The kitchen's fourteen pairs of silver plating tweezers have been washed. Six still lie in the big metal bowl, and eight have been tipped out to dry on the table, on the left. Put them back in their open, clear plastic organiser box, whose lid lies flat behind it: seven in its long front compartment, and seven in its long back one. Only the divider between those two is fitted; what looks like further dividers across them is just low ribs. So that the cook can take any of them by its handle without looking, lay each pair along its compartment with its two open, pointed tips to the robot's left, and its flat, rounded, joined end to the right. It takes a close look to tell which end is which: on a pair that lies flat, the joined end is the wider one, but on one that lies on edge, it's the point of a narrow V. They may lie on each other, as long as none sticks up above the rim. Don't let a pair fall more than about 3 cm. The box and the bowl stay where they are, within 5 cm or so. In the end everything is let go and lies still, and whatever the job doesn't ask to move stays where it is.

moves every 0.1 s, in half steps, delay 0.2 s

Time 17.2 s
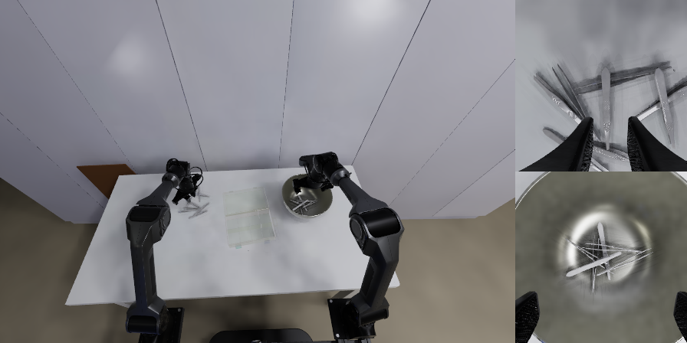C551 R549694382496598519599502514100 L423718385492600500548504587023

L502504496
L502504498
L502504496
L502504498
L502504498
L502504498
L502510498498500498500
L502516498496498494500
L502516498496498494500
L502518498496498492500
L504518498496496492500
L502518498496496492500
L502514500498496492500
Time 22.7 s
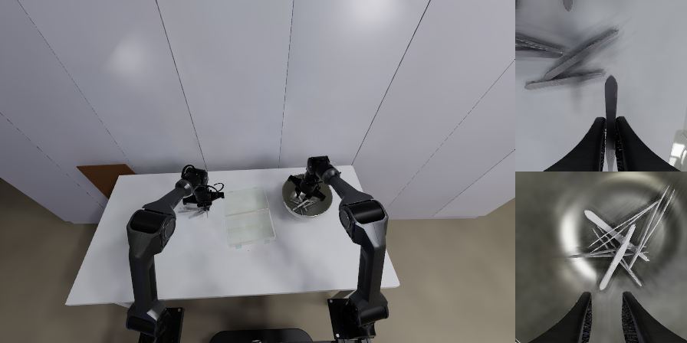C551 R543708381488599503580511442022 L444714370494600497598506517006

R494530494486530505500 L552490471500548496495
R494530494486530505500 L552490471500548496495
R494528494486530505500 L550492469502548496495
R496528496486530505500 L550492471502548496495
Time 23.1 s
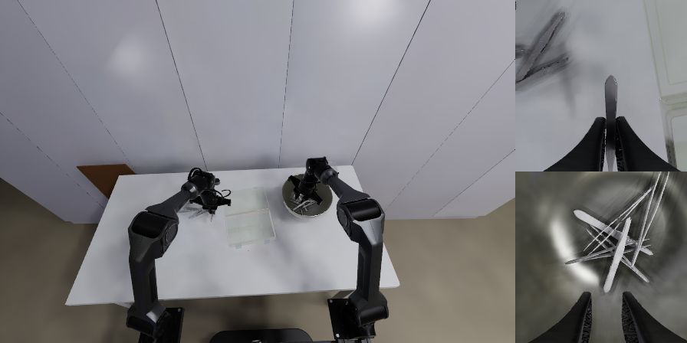C551 R542712381487599500570509429022 L451713366494600498599505490006

R498524496486528505500 L550492471502548496495
R498522496488524505500 L550492471502548496495
R498518494490518503500 L550494469500548496495
R500516494492512504500 L550496469500548496495
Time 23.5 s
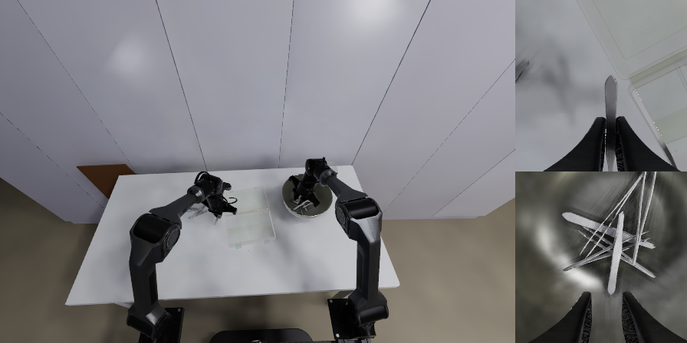C551 R541714381485599497559507420022 L458712362494600499593505463006

R500514494492508504500 L550496469500548496495
R500514496494506502500 L550496469502550494495
R502512496494504502500 L550496469502550494495
R502512496494504502500 L550498469502550494495
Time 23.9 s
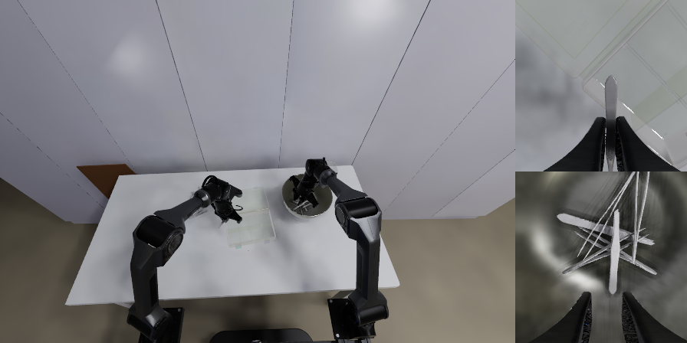C551 R541715381484599496555506416022 L466712357495600500579504439006

R502512494494502502500 L550500469500548496495
R502512494494502502500 L550500469500548496495
R502514494496502502500 L548502471500546496495
R502514494496504502500 L542506472500542496495
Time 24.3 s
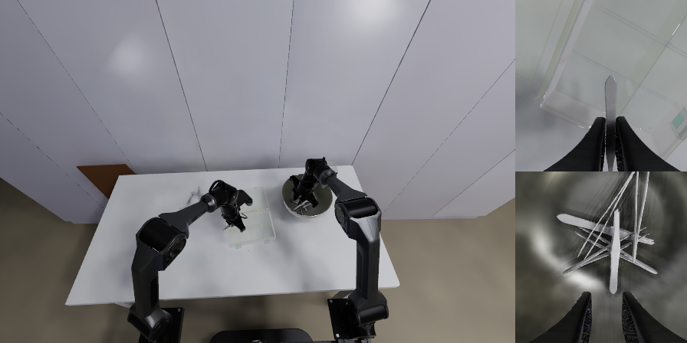C551 R541715381484599496554505416022 L473712353496600501559503419006

R502514494496502502500 L535506478498534496495
R502514494496502502500 L527510481498528498495
R502514494496502502500 L523512483498526498495
R502514494496504502500 L521514485498524498495
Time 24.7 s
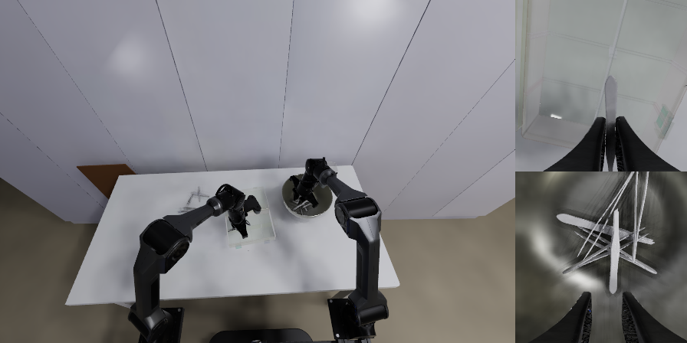C551 R541715381484599496554505416022 L479712349498600502539503408006

R502514494496504502500 L519512487498520498495
R502512496 L517514489496520498495
R502510496 L515516489496520498495
R502510496 L513516491496518498495
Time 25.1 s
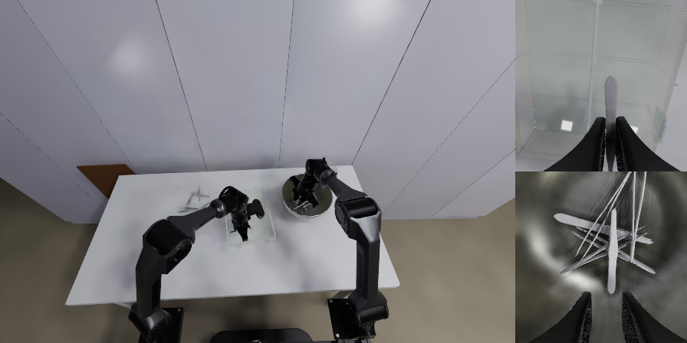C551 R541715380484599495554505416022 L481714348498600502527502404006

R502510496 L512512495498512498495
R500510498 L510508497498506498495
R500510498 L510504497
R500510496 L510502497
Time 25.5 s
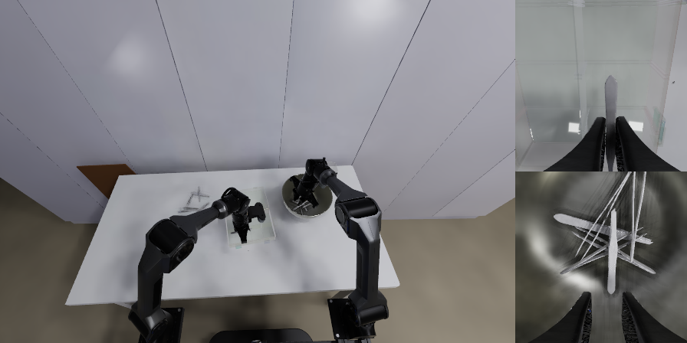C551 R541715380484599495554505416022 L482716347497600500518501402006

R500510498 L510500499
R500510498 L510500499
R502510498 L508500498
R500510498 L508500496
R500510498 L508502496
R500510498 L508502496
R500510498 L508502496
R502510498 L508502496
R502510498 L508502496
R502506498 L506502498
R500506498 L504500498
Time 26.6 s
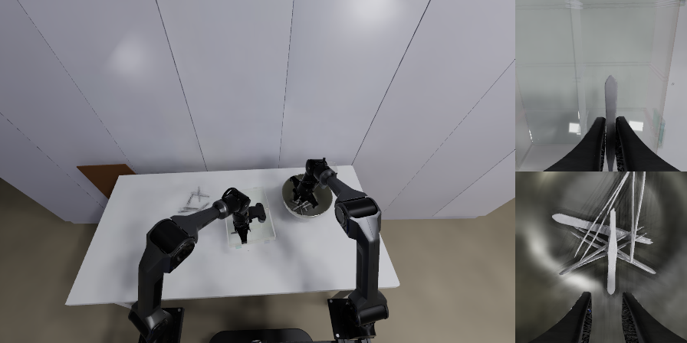C551 R541715380483598495553504416022 L482716347498600500518500402006

R500506498
R500504498
R500504498
R500504498
R500504498
R500504498
R502504498
R502504498
R502504498
R500504498
R500504498
R500508496496500500500 L500506500
R498512496494500500500 L500512500
R496514498494500500500 L500518500
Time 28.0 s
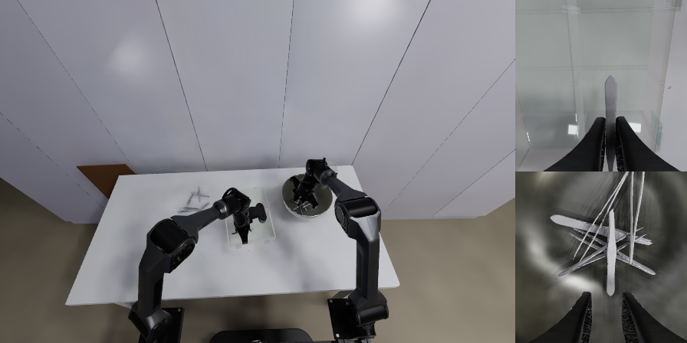C551 R541716380483598494553504415022 L483716347499600500518500402006

R496508500 L498518498
R496508498494498500500 L498520496
R496510496494498500500 L498520496
R496512494492498500500 L498522494
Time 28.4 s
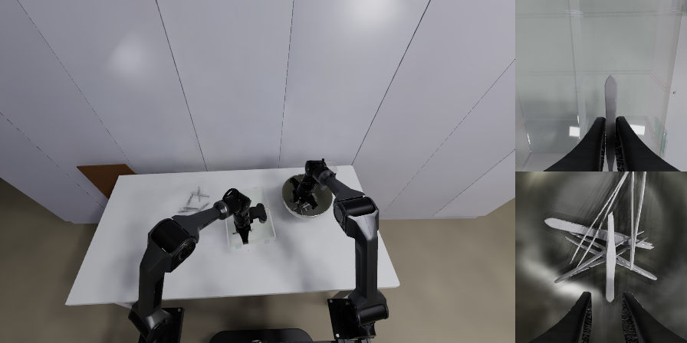C551 R541718380483598492553502415022 L483717347499600501518501402006

R496508494494498500500 L496518494
R494508496 L496520494
R494508496 L496520496
R494510498496498502500 L498522496
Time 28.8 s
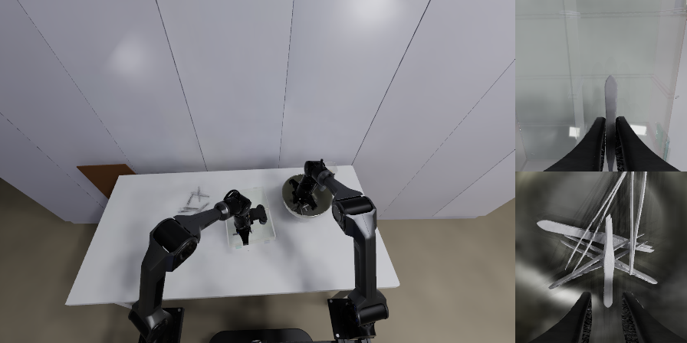C551 R541721380484598489553500415022 L484720347499600501517501402006

R492510498 L496524496
R492512498 L496524496
R494510498 L496524496
R494510498 L496524496
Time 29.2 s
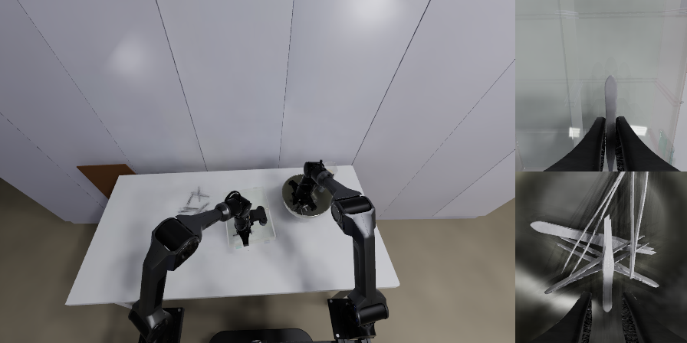C551 R541722379483598488553498415022 L484722347499600501517501402006

R494510500 L496524496
R492512498 L496524496
R492514496 L496518496
R494516496 L496512494
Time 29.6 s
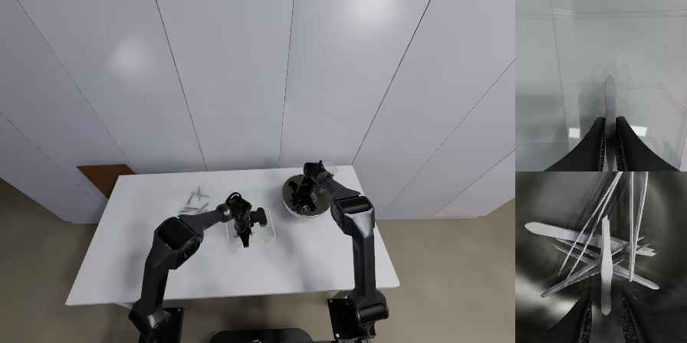C551 R541723379483598487553497415022 L484725347499600501517501402006

R494518496 L496508494
R494518496 L496506496
R492518496 L496506496
R492516496 L494506496
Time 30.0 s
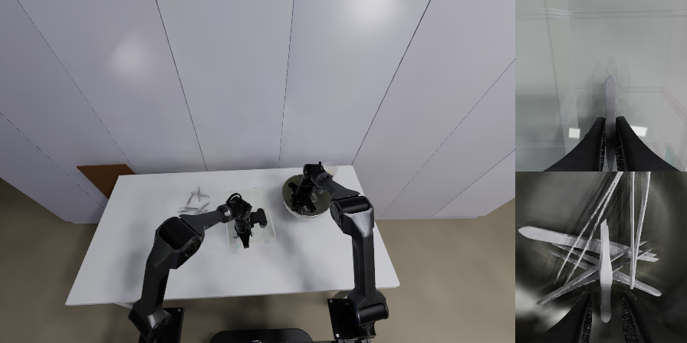C551 R541726379483598487552497415022 L484726347499600501517501402006

R492516496 L494506496
R500500500500500500500 L500500500500500500495
hold
hold
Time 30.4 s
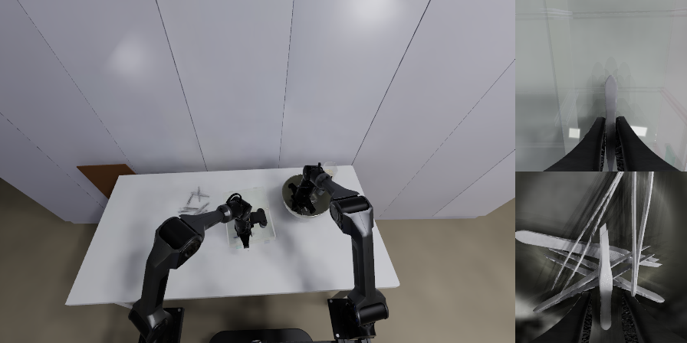C551 R541727379483598487552497415022 L484726347499600501517501402006

hold
R496502500500498500479 L500500500500500500514
R496502500500498500479 L500500500500500500508
R498502500500500500494
R498500502502500500495
R498500502502500500495
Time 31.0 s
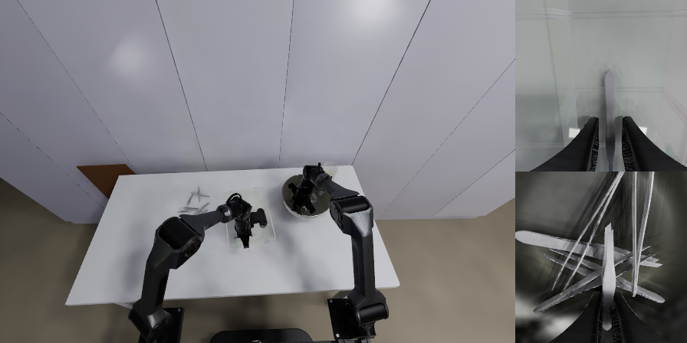C551 R541727379483598487552497415007 L484726347499600501517501402015

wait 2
R500494500 L500486500
R500486498 L500472500
R500472500 L500446500
R500458500504500500495 L500424500
R500454502508488500495 L492428506504504500500
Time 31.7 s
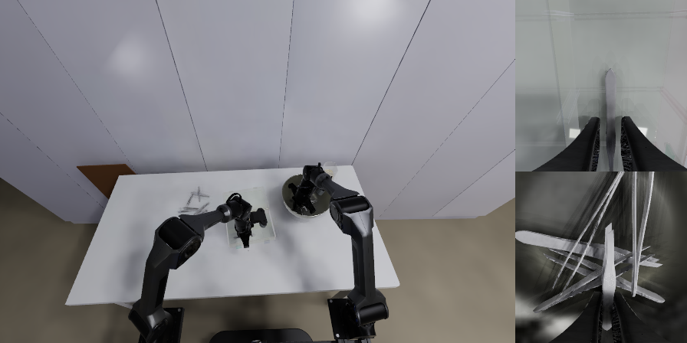C551 R541727379483598487552498415007 L484725347500600501517501402014

R500454500510478499495 L483440513506508500500
R498456494512466497495 L468456528508510502500
R498456492512458495495 L454464542510510505500
R498454492514454493495 L443470551510508507500
